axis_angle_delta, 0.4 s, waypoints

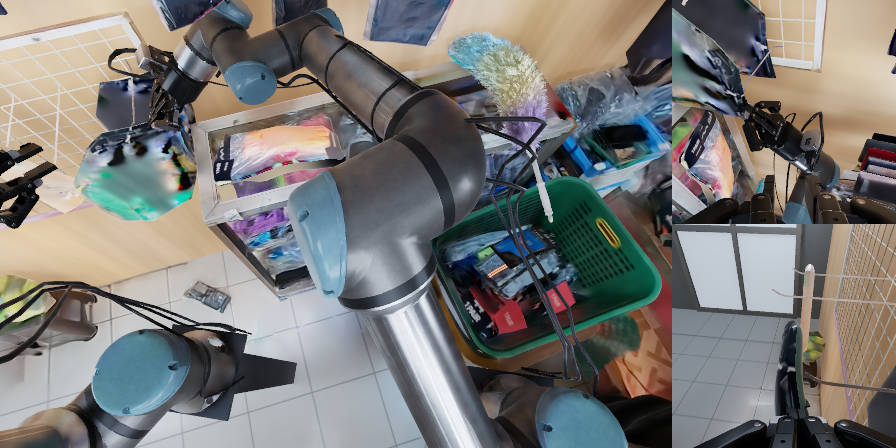R 456 480 170, -41 67 -62, 85 52 0, 3. L 265 500 333, 87 -38 -30, 35 5 94, 29. Camera 37 1 757, 38 9 -92, 14 -99 -4

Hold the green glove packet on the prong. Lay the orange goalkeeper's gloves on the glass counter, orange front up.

right position: 0.4 0.2 0.0; rotation: -0.48 -0.50 -0.72 0.1; gripper: 0.0
left position: 0.0 0.0 0.0; rotation: -0.93 0.12 0.35 0.1; gripper: 2.9
